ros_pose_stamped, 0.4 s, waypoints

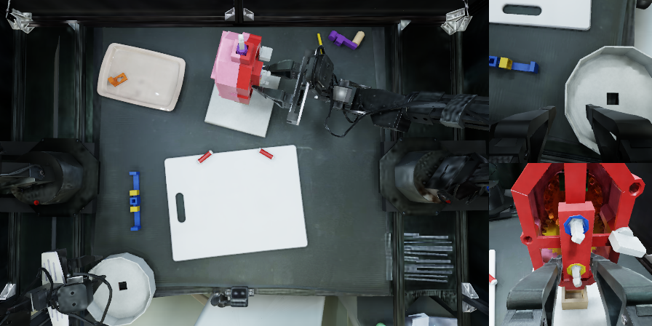R 210 -45 159, 25 96 -13, 97 -26 0, 28. L -216 333 83, 6 -40 -92, -99 -17 1, 36. Camera 15 -8 701, 3 -1 -100, 0 -100 1
right_pose: {position: {x: 0.2102, y: -0.0446, z: 0.1587}, orientation: {x: -0.596, y: -0.459, z: -0.523, w: 0.402}}
right_gripper: {position: 0.0277}
left_pose: {position: {x: -0.2155, y: 0.3328, z: 0.0831}, orientation: {x: 0.749, y: -0.630, z: 0.154, w: 0.134}}
left_gripper: {position: 0.0359}

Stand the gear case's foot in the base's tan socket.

right_pose: {position: {x: 0.2106, y: -0.0433, z: 0.1549}, orientation: {x: -0.589, y: -0.447, z: -0.533, w: 0.411}}
right_gripper: {position: 0.0000}
left_pose: {position: {x: -0.2156, y: 0.3329, z: 0.0832}, orientation: {x: 0.749, y: -0.630, z: 0.155, w: 0.135}}
left_gripper: {position: 0.0367}
